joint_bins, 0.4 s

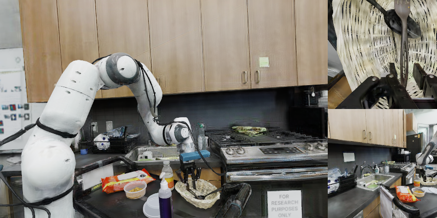R joints -13 24 2 -120 -17 139 -52, 540 -143 38, -14 -17 -98, -80 61 0, 32. Camera -174 -537 459, 81 59 -3, 59 -81 -7

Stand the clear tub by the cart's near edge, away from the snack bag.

132 70 138 82 140 128 134 94
